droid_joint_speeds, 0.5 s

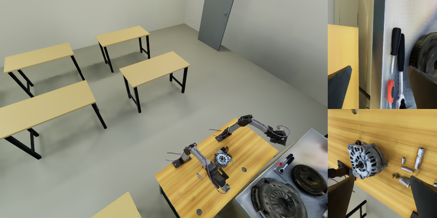R joints 5 98 100 -67 -36 13, 345 -173 252, 30 62 -73, 12 -78 -61, 86. L joints 33 106 91 -25 -24 -66, 417 624 202, 37 73 -58, 80 8 60, 86. Camera 456 -805 1641, -56 33 -76, 50 86 0

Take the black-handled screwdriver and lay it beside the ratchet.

[0.00, 0.00, 0.00, 0.00, 0.00, 0.00, 0.00, 0.00, -0.02, 0.00, -0.01, 0.00, 0.00, 0.00]
